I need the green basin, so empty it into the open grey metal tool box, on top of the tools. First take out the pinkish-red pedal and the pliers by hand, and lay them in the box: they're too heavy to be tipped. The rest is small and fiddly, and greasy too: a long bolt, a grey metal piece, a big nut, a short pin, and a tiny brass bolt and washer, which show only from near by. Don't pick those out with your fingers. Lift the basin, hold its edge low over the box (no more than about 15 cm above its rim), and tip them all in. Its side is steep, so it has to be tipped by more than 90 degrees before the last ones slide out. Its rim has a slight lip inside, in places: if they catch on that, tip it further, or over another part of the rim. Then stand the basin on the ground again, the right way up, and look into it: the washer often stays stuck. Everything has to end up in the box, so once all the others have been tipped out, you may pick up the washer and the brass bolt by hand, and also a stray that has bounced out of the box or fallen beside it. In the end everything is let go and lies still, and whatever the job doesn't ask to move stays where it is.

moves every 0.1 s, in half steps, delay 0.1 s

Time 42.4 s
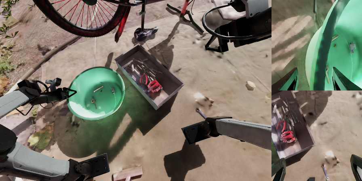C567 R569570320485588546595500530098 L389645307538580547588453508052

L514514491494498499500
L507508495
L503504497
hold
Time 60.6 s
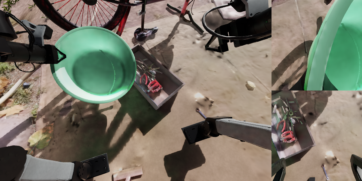C567 R569570320485588546595500530098 L412584328509579561599497489013

L463566446483494474490
L470548454486494478490
L475550457488496479490
L479560458487496476490
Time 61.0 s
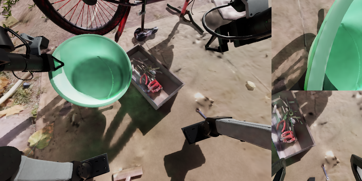C567 R569570320485588546595500530098 L405592323514581557599488493013

L474580451483496474490
L481566459485496478490
L482574461485496478490
L486586462483496474490
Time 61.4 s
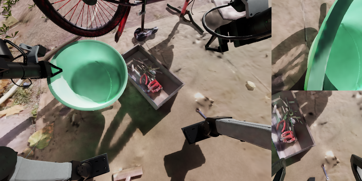C567 R569570320485588546595500530098 L398598319518582555598481496013

L482608455480494471490
L487596460479496475490
L492596461481496475490
L498598463483496476490
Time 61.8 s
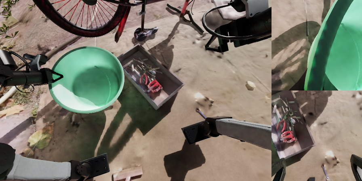C567 R569570320485588546595500530098 L393608316522583552597474500013

L498610456483494474490
L502596457483494476490
L506596456483494476490
L511598460487494476490
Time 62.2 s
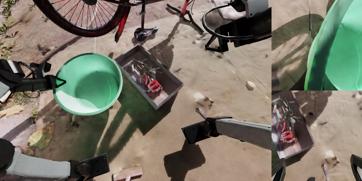C567 R569570320485588546595500530098 L390620314525583550595469504013

L514608458487494476490
L517598455483494476490
L521588455483494478490
L523576462486496478490
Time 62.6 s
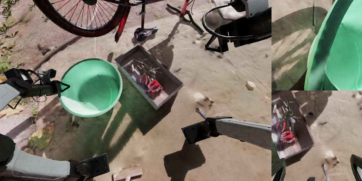C567 R569570320485588546595500530098 L388632312527583549594466506013

L523572462488496481490
L525570461486494478490
L526564459486494478490
L525556461486494478490
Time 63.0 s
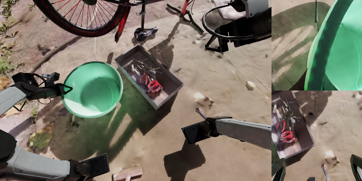C567 R569570320485588546595500530098 L388638311527583549594465507013

L525552463488494481490
L525550463488494481490
L525552461486494478490
L525552461486494478490
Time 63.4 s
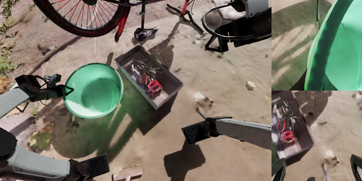C567 R569570320485588546595500530098 L388641311527583549594465507013

L525548463486494480490
L527540463486494480490
L527536463488494481490
L527534465488494481490
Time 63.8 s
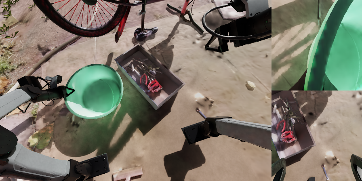C567 R569570320485588546595500530098 L387643311527583549593465507013

L527534463488494481490
L527532465488494481490
L523526472489496483490
L514514483492498488490
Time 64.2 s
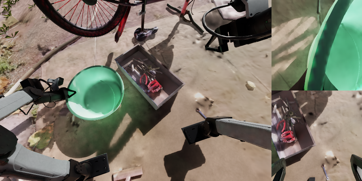C567 R569570320485588546595500530098 L390646308531583547591460510013

L508504492497498493490
L505502495
L503502497
hold
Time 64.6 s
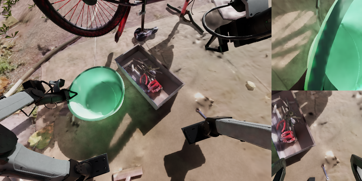C567 R569570320485588546595500530098 L391647306533583546590457512013

hold
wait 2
L500498500500500502538
L500498500500500502538
L496500499499500504525
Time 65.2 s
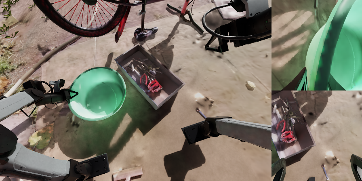C567 R569570320485588546595500530098 L392646307536581547588454512049

L491504496496502509500
L489504495496502509500
L488504497498502510500
L487502501498502510500
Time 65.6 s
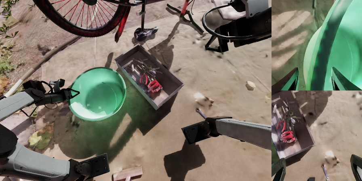C567 R569570320485588546595500530098 L392646306536581546588454512050

L481462483498502508500
L472420471501502506500
L463378473508500508508
L460352487516502512508
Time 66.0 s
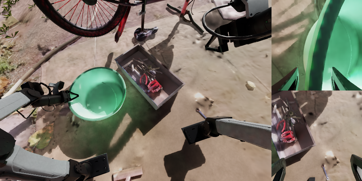C567 R569570320485588546595500530098 L392643300537584540587454516052

L506364510516504512540
L551390526514504509540
L550432524509502504522
L535462516
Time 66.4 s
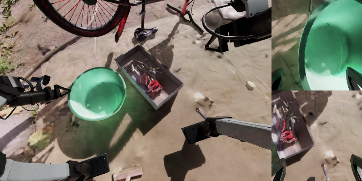C567 R569570320485588546595500530098 L394622301533583546590458510097

L511486507
L503492503
L501492504
L501492504
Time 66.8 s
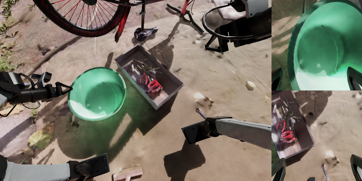C567 R569570320485588546595500530098 L395621301533583545590457511097

L501492504
L501492504
L501492504
L499492504
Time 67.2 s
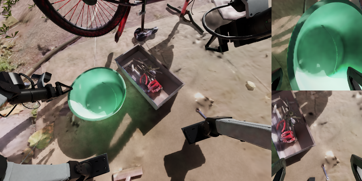C567 R569570320485588546595500530098 L395621301533583545589457513097

L499492504
L499494504
L500496502
hold
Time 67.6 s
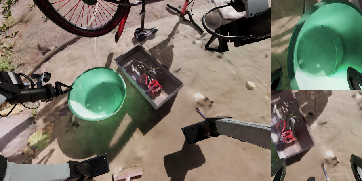C567 R569570320485588546595500530098 L395621301533583545589457513097

hold
hold
hold
hold
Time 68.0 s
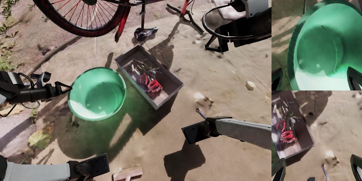C567 R569570320485588546595500530098 L395621301533583546589457513097

hold
hold
hold
hold
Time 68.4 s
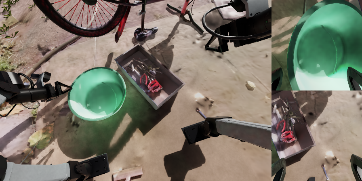C567 R569570320485588546595500530098 L395621301533583546589457513097

hold
hold
hold
hold
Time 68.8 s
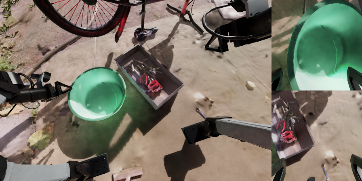C567 R569570320485588546595500530098 L395621301533583546589457513097

done
